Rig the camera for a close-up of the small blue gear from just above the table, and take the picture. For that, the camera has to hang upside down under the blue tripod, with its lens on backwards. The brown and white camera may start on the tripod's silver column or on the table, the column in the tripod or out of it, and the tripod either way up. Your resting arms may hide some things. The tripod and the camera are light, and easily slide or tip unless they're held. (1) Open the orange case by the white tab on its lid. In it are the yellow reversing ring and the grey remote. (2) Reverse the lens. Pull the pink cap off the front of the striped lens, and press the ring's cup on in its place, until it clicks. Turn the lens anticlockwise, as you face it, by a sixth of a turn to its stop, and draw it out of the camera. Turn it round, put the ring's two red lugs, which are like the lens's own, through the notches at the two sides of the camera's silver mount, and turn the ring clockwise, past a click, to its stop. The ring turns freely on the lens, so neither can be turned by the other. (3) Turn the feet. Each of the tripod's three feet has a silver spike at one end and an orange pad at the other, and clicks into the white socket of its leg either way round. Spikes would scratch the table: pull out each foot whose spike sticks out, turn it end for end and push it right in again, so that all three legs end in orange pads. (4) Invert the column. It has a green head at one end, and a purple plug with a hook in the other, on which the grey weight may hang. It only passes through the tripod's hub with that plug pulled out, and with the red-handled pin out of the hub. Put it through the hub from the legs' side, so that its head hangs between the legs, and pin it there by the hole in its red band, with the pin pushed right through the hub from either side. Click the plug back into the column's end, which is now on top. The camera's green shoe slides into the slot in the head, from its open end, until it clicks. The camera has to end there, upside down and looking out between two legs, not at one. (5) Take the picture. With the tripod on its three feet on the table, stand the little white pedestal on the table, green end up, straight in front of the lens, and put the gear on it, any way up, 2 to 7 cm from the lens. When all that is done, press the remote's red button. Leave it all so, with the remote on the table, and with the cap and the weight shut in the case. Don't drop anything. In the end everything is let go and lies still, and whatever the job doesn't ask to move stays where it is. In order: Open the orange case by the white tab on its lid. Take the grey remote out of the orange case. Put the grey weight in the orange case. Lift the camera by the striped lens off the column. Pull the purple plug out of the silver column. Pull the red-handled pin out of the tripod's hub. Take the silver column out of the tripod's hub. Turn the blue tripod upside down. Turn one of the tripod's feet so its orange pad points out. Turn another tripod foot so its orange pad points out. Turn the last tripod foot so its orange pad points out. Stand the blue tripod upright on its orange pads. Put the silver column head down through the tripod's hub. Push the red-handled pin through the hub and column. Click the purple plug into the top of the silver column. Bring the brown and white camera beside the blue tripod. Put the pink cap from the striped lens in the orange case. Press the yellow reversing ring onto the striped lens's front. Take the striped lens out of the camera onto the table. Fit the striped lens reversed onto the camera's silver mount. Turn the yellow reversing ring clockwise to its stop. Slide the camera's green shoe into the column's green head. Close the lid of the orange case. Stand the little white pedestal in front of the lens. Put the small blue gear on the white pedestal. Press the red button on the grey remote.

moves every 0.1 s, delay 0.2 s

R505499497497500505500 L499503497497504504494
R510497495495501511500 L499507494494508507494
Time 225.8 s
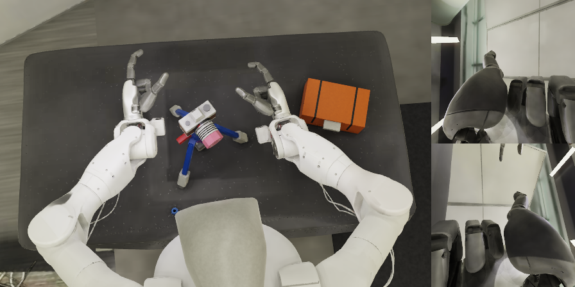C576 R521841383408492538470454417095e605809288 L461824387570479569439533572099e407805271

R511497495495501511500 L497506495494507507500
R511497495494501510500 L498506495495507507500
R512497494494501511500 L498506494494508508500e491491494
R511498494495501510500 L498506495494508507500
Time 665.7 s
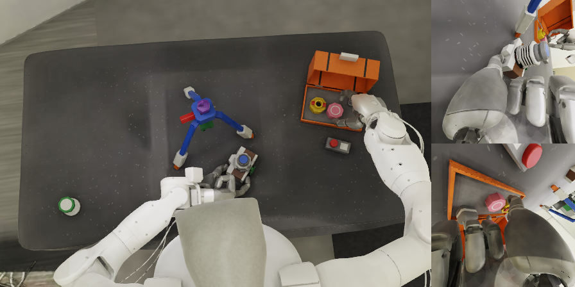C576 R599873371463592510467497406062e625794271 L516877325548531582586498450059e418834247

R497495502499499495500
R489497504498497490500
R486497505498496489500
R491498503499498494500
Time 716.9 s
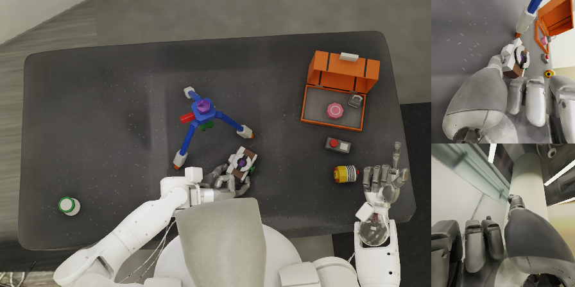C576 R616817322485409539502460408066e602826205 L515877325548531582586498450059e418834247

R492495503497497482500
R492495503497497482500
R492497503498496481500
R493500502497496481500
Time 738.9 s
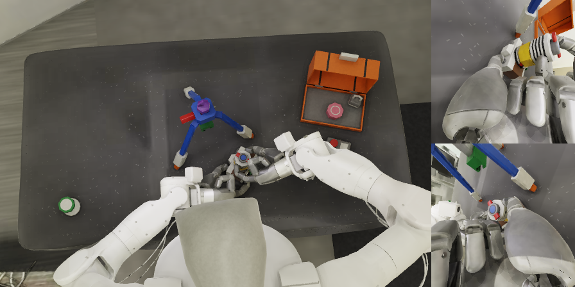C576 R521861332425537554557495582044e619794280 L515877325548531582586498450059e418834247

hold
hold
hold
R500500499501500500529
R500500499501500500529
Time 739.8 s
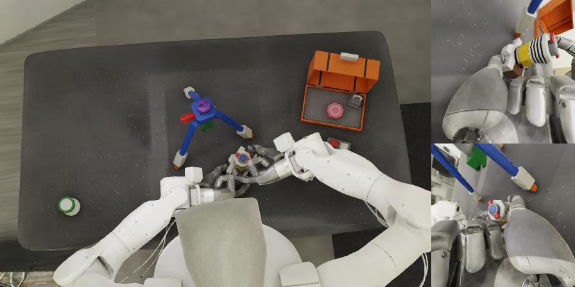C576 R521861332424536555557494582068e620794280 L515877325548531582587498450059e418834247

hold
R504496497
R507492495501500499500
R509490495501499498500
R509490495
R508491496501500499500
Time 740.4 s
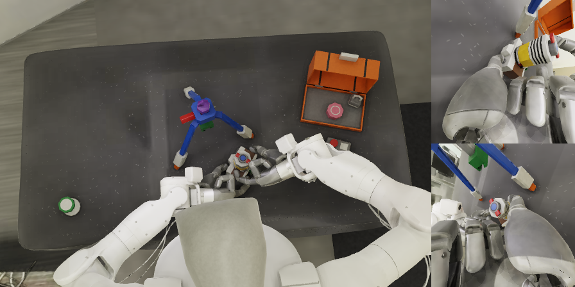C576 R523859330424537554556493583068e621793278 L515877325548531582587498450059e418834247

R505489497504498497500
R503487498506495494500e503485500
R502486498507494493500e502484502
R501488500506496495500
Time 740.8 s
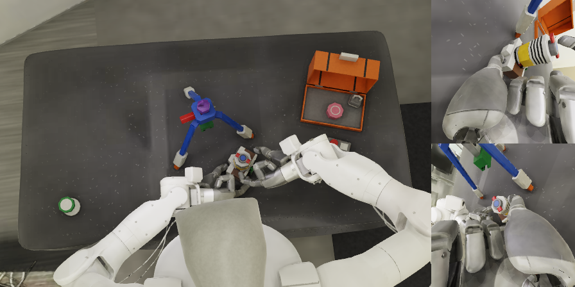C576 R525854328424538553552487584068e623789276 L515877325548531582587498450059e418834247

R501489500505496495500
R502487498506495494500
R501485499507495494500
R501489500506496495500e500486502
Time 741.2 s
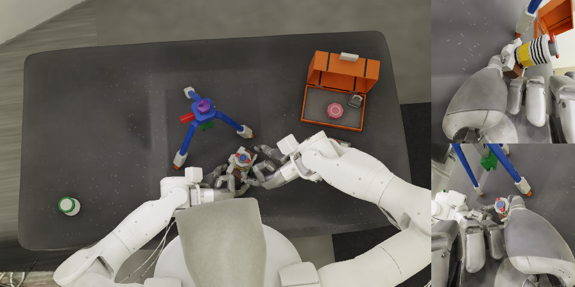C576 R526849327424540551545475586068e624785276 L515877325548531582587498450059e418834247

R501489499506496495500e500484503
R501486499507495494500
R501486499507494493500
R501489499505496495500
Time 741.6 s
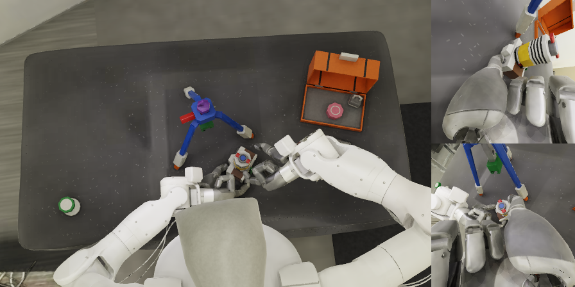C576 R526844327424542550536464586068e624780277 L515877325548531582587498450059e418834247

R501489499505496495500
R501487499506495494500
R500484499507494494500
R500489499506495495500
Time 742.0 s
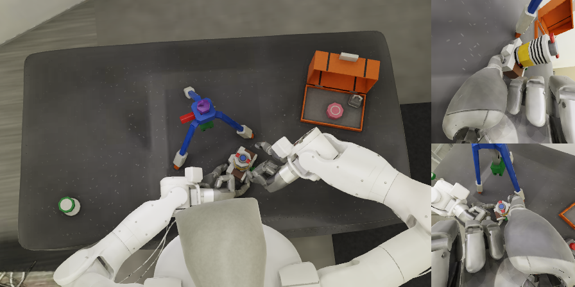C576 R527839326424544548526454585068e624774277 L515877325548531582587498450059e418834247

R501489499506496495500
R501487499507495494500
R501485499507494493500e492470501
R500489499505496495500e493475501
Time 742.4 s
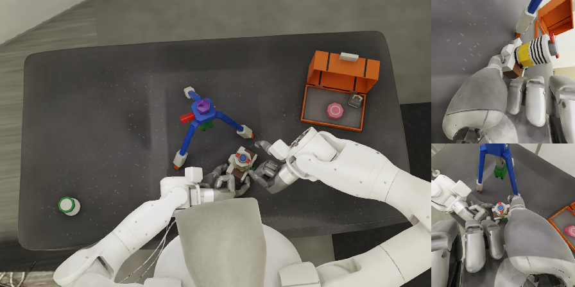C576 R527834325424546546516445582068e622765278 L515877325548531582587498450059e418834247

R500488500506496495500
R501486498507494494500
R501485498507494493500
R500489499505496495500
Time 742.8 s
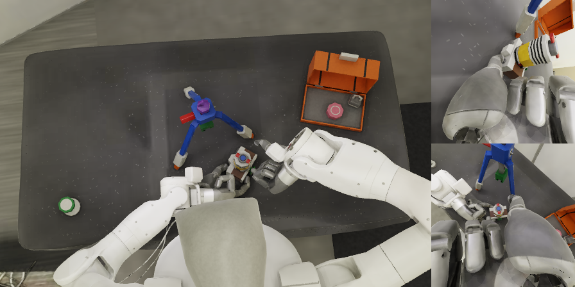C576 R527829325425549545505437577068e620756277 L515877325548531582587498450059e418834247

R501490499505496495500
R501488498506495494500e490474494
R501485498508494493500
R501489499506495495500
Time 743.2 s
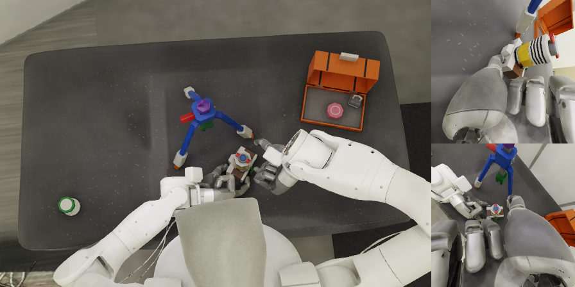C576 R528824324426551544494431572068e616747276 L515877325548531582587498450059e418834247

R501490499505495495500e490479493
R501487498507494494500e487475491
R501485499508494493500
R500491499505496495500
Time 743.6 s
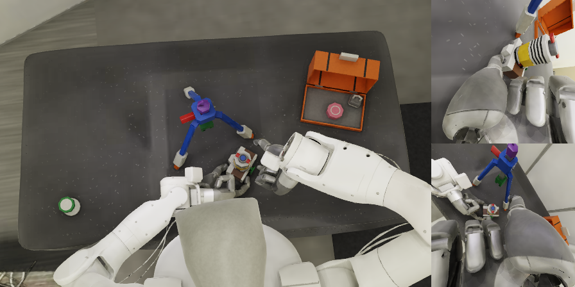C576 R528819323427554543482425564068e613739273 L515877325548531582587498450059e418834247

R501493500507494495500
R503491501510490493500e492485490
R503496502510487494500e493487492
R504502504511485495500
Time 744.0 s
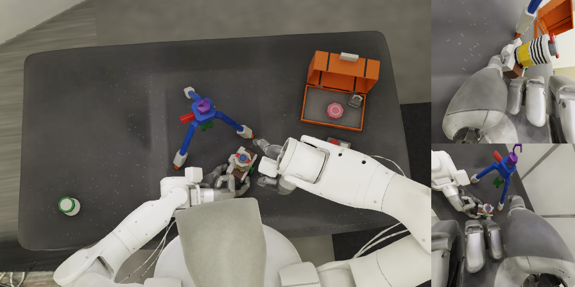C576 R529815323428555541469421553068e611734270 L515877325548531582586498450059e418834247

R504505504511485495500
R504505505510486496500
R504506505510486496500
R504506505510485496500
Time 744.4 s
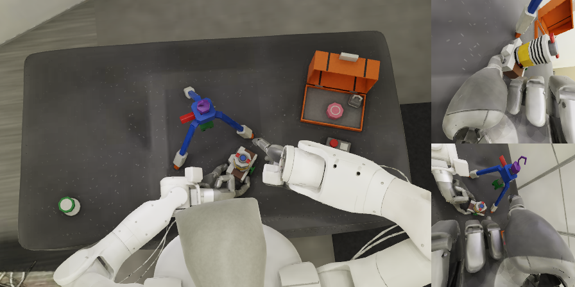C576 R531816326423555534454417531068e609731268 L515877325548531582586498450059e418834247

R504506505510485496500
R504507505510485496500
R504507505511485496500
R504506505511485495500
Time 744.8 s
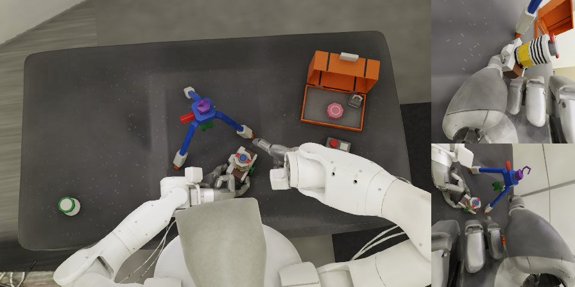C576 R533819328420555525445417506068e609730268 L515877325548531582586498450059e418834247

R504506505510485495500
R505506505510485496500e504504501
R505506506510485496500e506507502
R504507505510486496500
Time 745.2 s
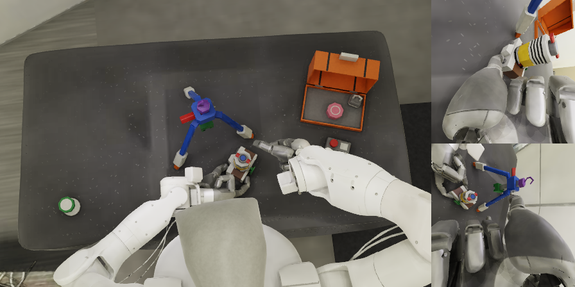C576 R535822330419557515441422479068e608730268 L515877325548531582586498450059e418834247

R504507505510486496500
R504506505510485496500
R505506506511485496500e504506503
R505507506510485496500e506508504
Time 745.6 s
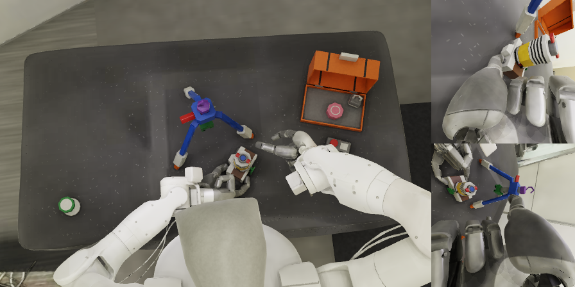C576 R536824333421560507444431455068e608731269 L515877325548531582586498450059e418834247

R504507505510486496500
R505507505510486496500
R505507505510485496500
R504507505510485496500
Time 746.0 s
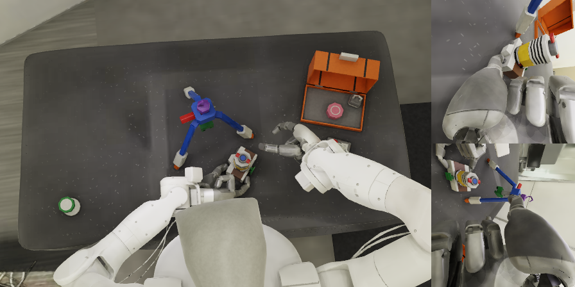C576 R538827335424565499452443433068e609733271 L515877325548531582586498450059e418834247

R504507506510485496500e501505506
R505507506510485496500e502506506
R505507505510486496500
R505507505510485496500
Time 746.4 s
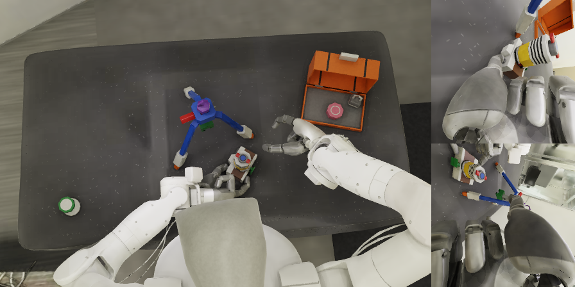C576 R540830338429570493466458416068e608734274 L515877325548531582586498450059e418834247

R505507506511485496500
R504507506510485495500
R504507506510485495500
R505507505510485496500e499506508
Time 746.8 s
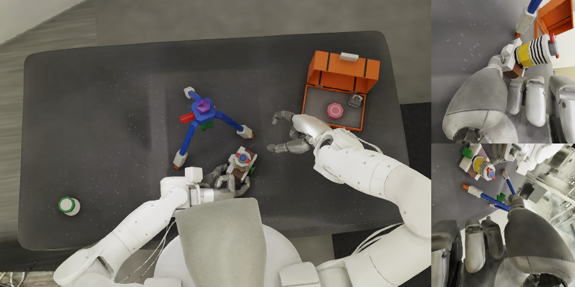C576 R542833341436576490484474405068e606735277 L515877325548531582586498450059e418834247

R505507505510485496500e500507507
R505506506510486496500
R503508505510485496500
R501509504509485496500
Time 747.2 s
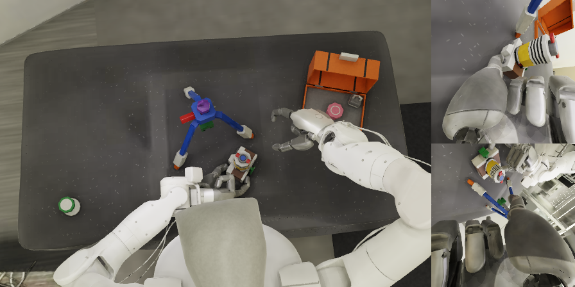C576 R544835343443582489505490401068e604738281 L515877325548531582586498450059e418834247

R497511500506486496500
R494512497504487496500
R493512497503489497500e501511508
R493511497502491498500e504512506
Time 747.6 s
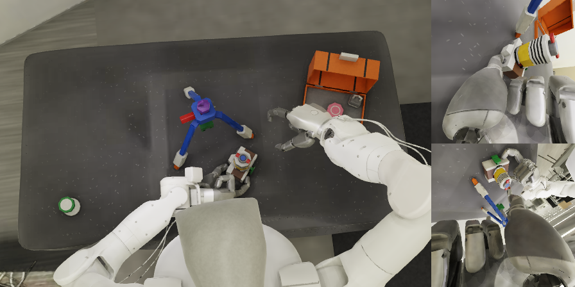C576 R544840344451586486526499403068e602740286 L515877325548531582586498450059e418834247

R493511496501492498500
R492511495500491498500
R492511495500491497500
R494508496500494498500e502508504
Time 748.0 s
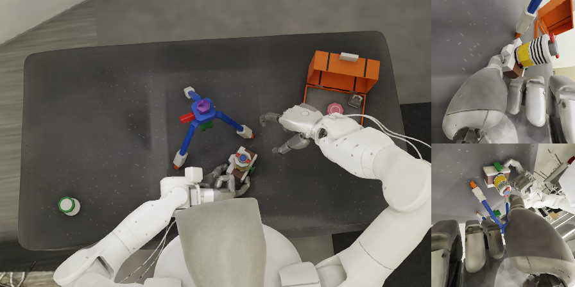C576 R540844342456588482539500408068e601744289 L515877325548531582586498450059e418834247

R494507496501494498500e504509503
R493510496501493498500
R492511496500492498500
R492511495500492498500
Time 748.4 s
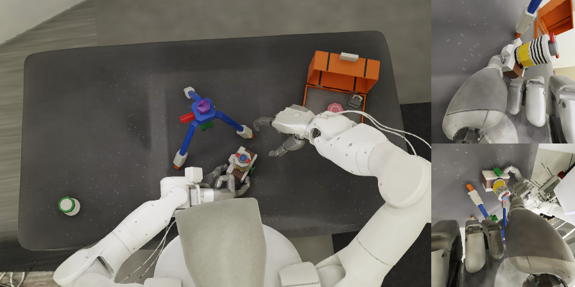C576 R537848341461590478548499412068e600747292 L515877325548531582586498450059e418834247

R494508496500494498500
R493508496501493498500e502509504
R492510496501492498500e502512505
R493511496500493498500
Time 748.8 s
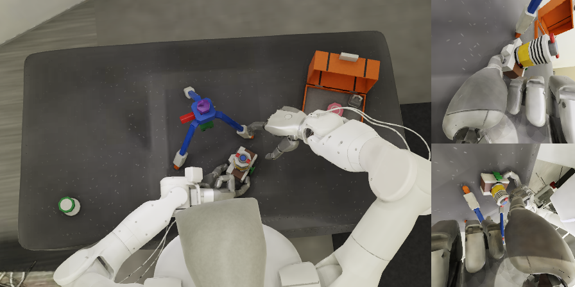C576 R534852339467591475557499418068e596749295 L515877325548531582586498450059e418834247

R492510495500492498500
R494508496500493498500
R494507496500494498500
R493508496501494498500e500509504
